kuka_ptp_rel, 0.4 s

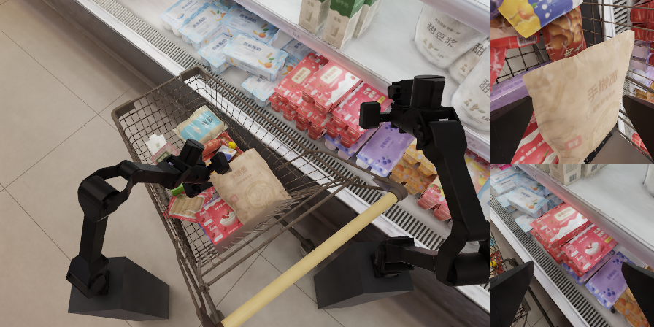R joints 1 71 74 -44 -1 0, 355 -393 457, 75 3 -66, 3 -100 0, 86. L joints -40 125 61 11 20 -66, 325 56 131, 22 -63 -75, 25 -70 66, 86. Camera -151 3 1206, 44 -3 -90, -6 -100 0

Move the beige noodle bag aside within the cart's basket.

L: PTP_REL {A1 -1.45, A2 3.93, A3 0.76, A4 3.57, A5 -0.89, A6 -1.24}
L: GRIP(85.9)
